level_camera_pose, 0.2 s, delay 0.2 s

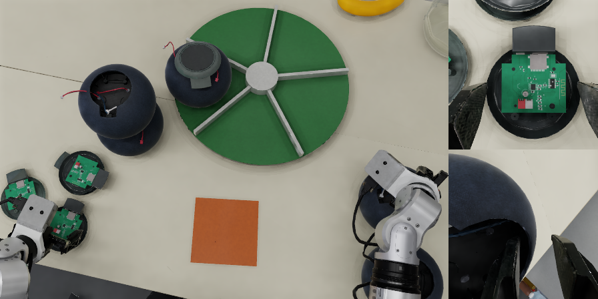R 355 738 202, 40 76 51, 47 -65 60, 24. L -319 813 123, 18 86 48, 94 0 -35, 75. Camera 842, 0 95 33, 100 0 0
R589685300540576551547435560024 L420703281518586548594500465075

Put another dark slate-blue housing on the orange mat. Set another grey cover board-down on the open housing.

R589687301541577550547436560000 L421706281518587547593500464040
